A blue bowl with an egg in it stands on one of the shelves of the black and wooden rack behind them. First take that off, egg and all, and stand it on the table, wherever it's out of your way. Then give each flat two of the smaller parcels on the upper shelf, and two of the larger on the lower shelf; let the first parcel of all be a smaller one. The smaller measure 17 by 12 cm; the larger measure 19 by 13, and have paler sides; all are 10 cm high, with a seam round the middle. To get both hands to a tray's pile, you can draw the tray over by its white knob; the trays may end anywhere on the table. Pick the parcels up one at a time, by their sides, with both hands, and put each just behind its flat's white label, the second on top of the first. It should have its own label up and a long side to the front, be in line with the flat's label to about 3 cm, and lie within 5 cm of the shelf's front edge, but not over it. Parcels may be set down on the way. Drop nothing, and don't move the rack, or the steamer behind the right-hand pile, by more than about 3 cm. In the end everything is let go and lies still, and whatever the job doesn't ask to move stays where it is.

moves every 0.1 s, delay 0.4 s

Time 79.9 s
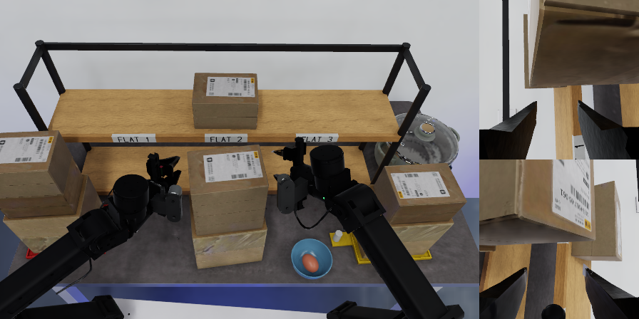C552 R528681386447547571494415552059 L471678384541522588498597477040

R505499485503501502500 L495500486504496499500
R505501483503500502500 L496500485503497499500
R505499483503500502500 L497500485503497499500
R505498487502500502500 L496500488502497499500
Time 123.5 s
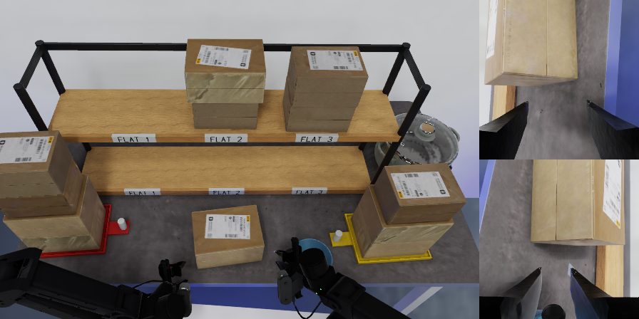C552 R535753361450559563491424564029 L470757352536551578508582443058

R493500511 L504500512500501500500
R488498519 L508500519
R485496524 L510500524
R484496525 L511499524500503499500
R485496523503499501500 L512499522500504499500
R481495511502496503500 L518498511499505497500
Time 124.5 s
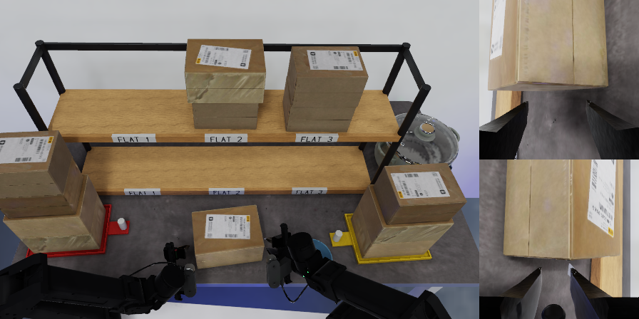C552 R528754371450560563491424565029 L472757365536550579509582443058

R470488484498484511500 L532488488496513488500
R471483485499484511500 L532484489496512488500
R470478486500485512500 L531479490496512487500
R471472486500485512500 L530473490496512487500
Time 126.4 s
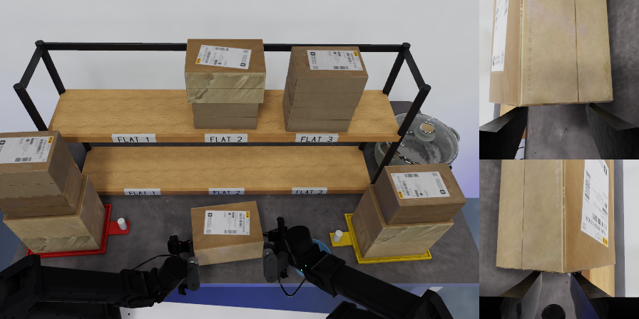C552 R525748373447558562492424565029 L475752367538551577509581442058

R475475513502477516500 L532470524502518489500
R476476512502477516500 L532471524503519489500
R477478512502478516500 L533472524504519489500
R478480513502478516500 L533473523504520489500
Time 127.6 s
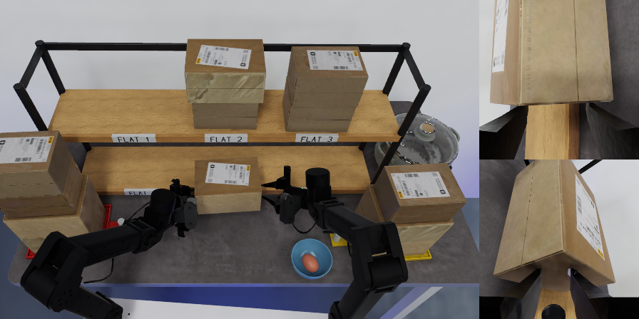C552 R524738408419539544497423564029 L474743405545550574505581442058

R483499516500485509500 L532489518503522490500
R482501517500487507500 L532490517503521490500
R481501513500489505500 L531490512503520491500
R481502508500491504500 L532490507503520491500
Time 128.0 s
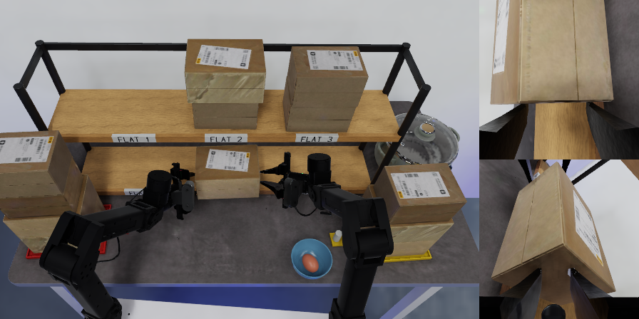C552 R523738420411530535499422563029 L473744419551549571503581442058

R482505498500491503500 L533494497503519491500
R483511491499491503500 L533499488502518492500
R486511489499493503500 L530500486501516493500
R488509490499494502500 L526498487501514494500
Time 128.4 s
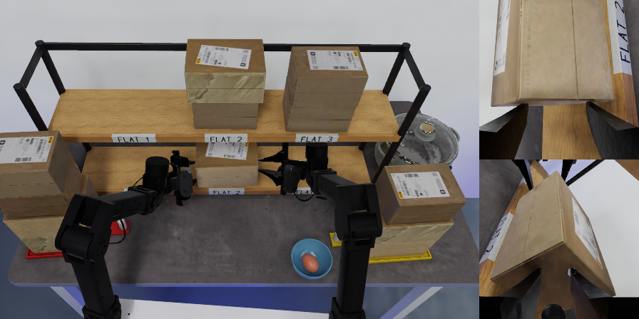C552 R522740431409526532499422563029 L473745431555547569503582443058

R492507494499496501500 L519497492501509496500
R494507497499498500500 L513499494501506498500
R496508499499500499500 L509501497500504499500
R499507499 L505502498500503499500
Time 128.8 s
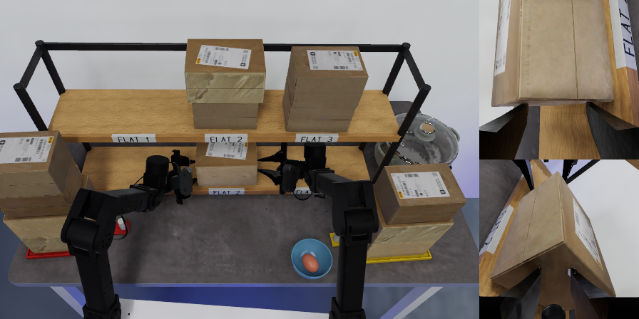C552 R522743433409527531499422563029 L473749433555547569502582443058

R501506498499500500500 L502502498500502499500
R502506498 L500502498
R504505499499500500500 L497503499499501500500
R505505500 L496502500
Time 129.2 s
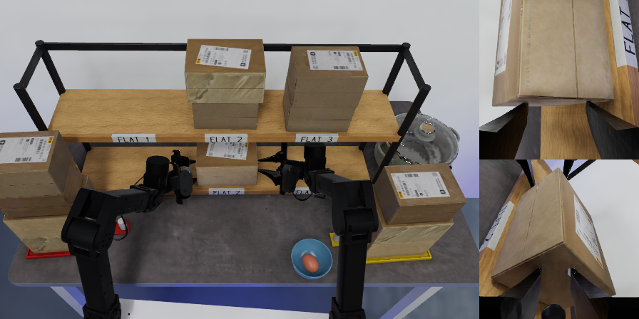C552 R523744434410528533499422563029 L472749433555547570501583444058

R505506500499500499500 L495504500499500501500
R506506500 L494505500
R504507499 L497505499
R502506498 L499505498
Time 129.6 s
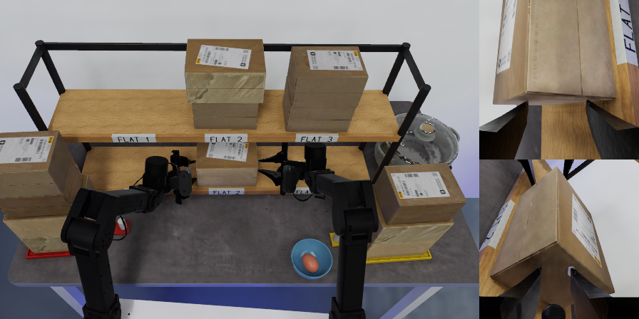C552 R523745434410528533499422563029 L472749433555546570501583444058

R500506498 L501504497
R500506498 L502504497
R500506498 L502504498
R500506497 L502505498
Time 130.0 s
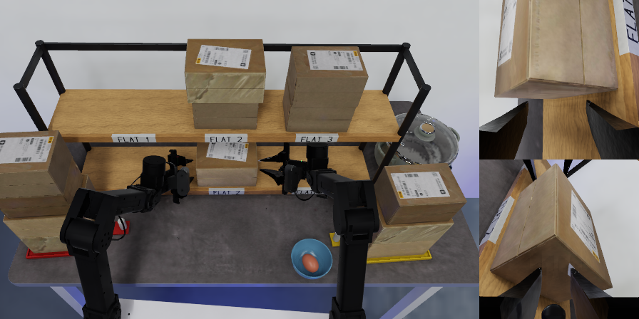C552 R524745435410528534499422563029 L469749434553546571501583445058

R500506498 L502504498
R500504499 L501502499
R500502499
hold
hold
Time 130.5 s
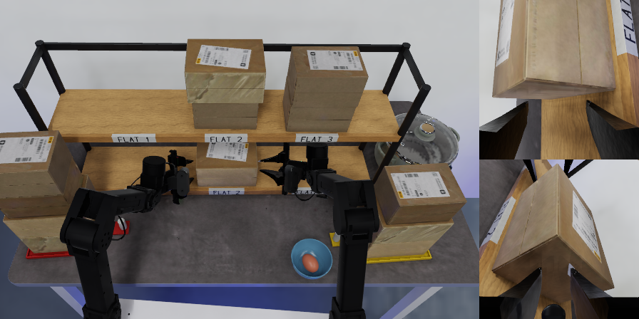C552 R524745434410528533499422563029 L470749434554547570501583444058

hold
hold
R504502496498502498500 L496500497498498501500
R508505492497503496500 L492500494496497503500
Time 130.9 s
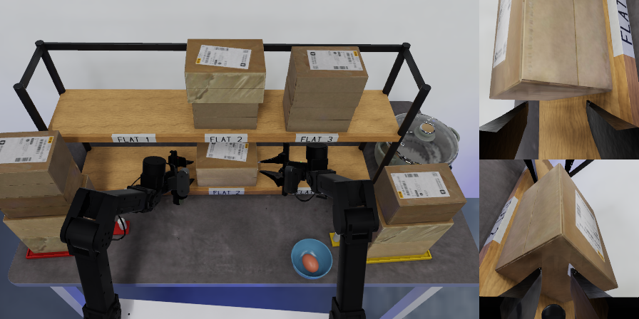C552 R524746434410529533498423564029 L470750433554547569501582443058

R515508487494506492500 L485501489493496505500
R520510484493508489500 L480503486490495506500
R524511481492509486500 L476505483488494508500
R526512479491509485500 L474507481487493509500
R527511477490509485505 L474506480487493509500
R527509477490509484505 L474506480487493509500
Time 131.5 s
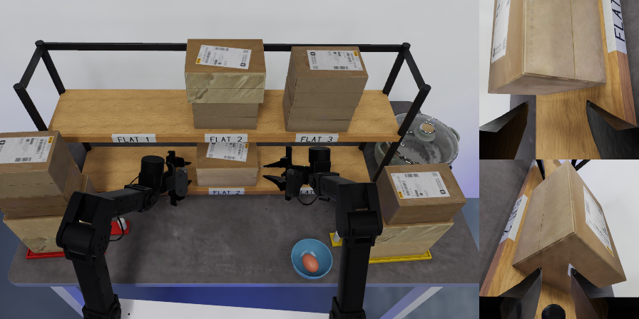C552 R528748430413536534497427568029 L467749431551553568500579439058

R526507477490508484507 L474505480487494509500
R527506477489508483505 L473505480487494509500
R528507476489508483506 L474505480487494509495
R528506475489507483500 L474505479487494509495
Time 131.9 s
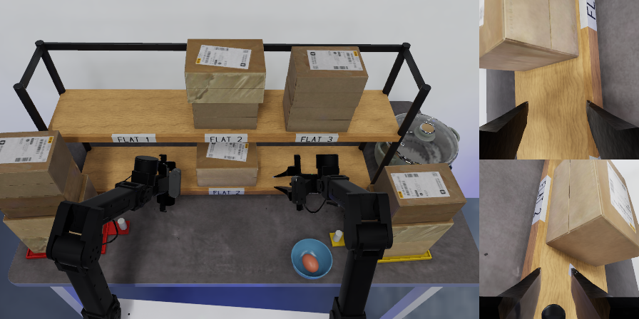C552 R537751421425554538492436576031 L458751424540568562497568427058

R528505475489507483506 L474504479487494509500
R528503475489506483505 L474503479486495509500
R529502475489506483506 L474502478486495509500
R530501474489506483500 L474502477486495509500
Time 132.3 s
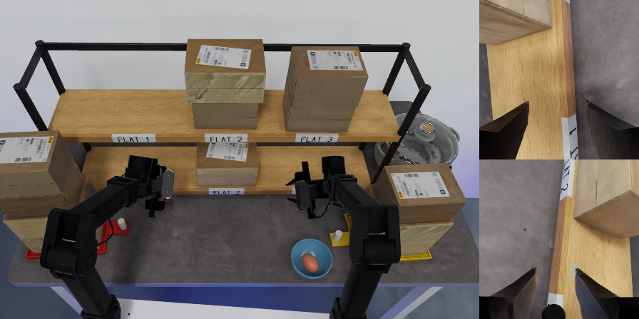C552 R547753413442573536488448585039 L449752417528581552497555416055

R530500474489506483500 L474502476486495509500
R529500474490506484500 L474501477487495509500
R529499474490505484500 L474501477486495509500
R530499473489505484500 L474501477486495509500
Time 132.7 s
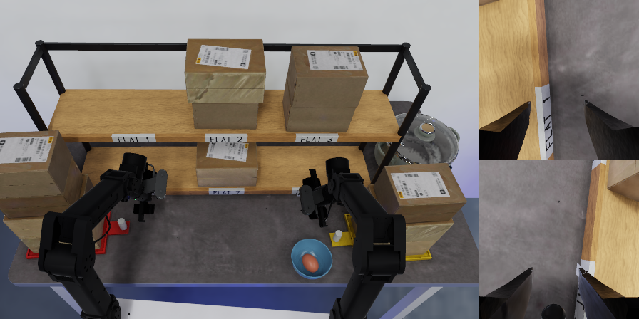C552 R557754404461587529486463592046 L440753409517591539499540408054

R529499474489505484500 L475501477487495508500
R526499477490505486500 L478501479488496507500
R520498482493504489500 L483500484490497506500
R517498486494503491500 L486500487492498505500
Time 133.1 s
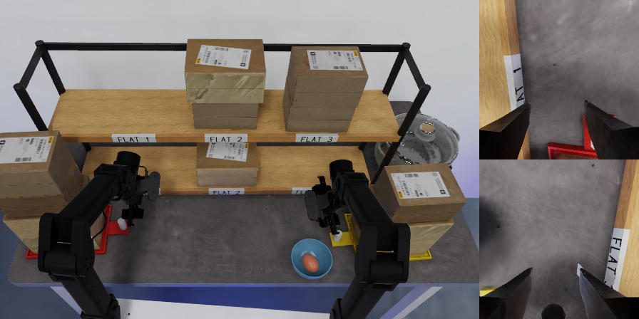C552 R568754395481596520486478597047 L431754402505597524502524403054

R514498488495502492500 L488500489493499505500
R512499489496502493500 L489500490494499504500
R510499491497502494500 L491500492495499503500
R509499493497502495500 L492500493496499503500
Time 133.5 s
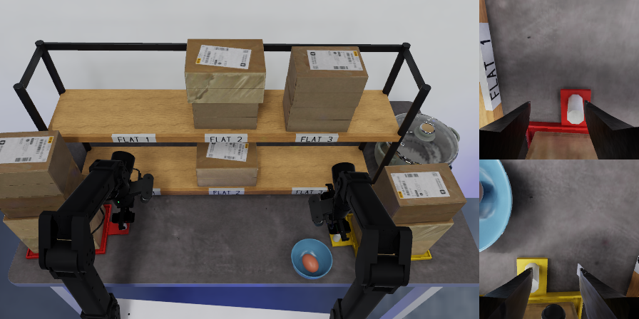C552 R576754388498600509489490599047 L424754396497599511506511401054

R508499493497502496500 L493500494496499503500
R508499493497502496500 L493500494496499503500
R508499494497501496500 L493500493496499502500
R507499494498501496500 L494499494496499502500
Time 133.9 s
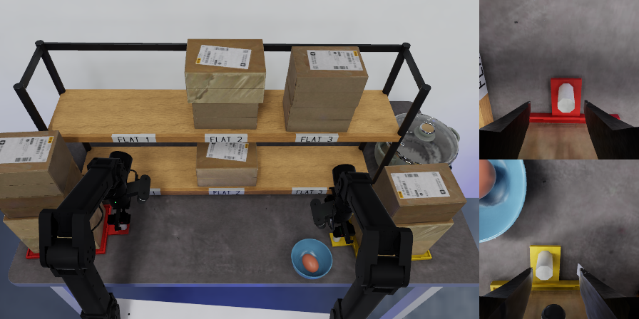C552 R580754385505600505490496599047 L421754393493600505508505400054

R505498496499501497500 L496499495497500502500
R503498498 L498499496
R502498498 L499499497
R502498498 L499499497
